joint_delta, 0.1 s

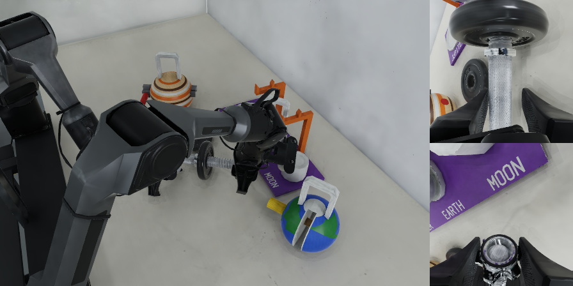R joints 15 123 -88 29 52 36, 417 -103 55, 6 39 -92, -60 -72 -35, 45. L joints -70 127 -71 64 59 -67, 296 4 33, 72 26 -65, -42 -58 -70, 40. Camera 126 -558 669, 31 64 -71, 89 -45 -1

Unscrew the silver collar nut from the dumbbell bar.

R500500500500500500455 L501501499508509490460
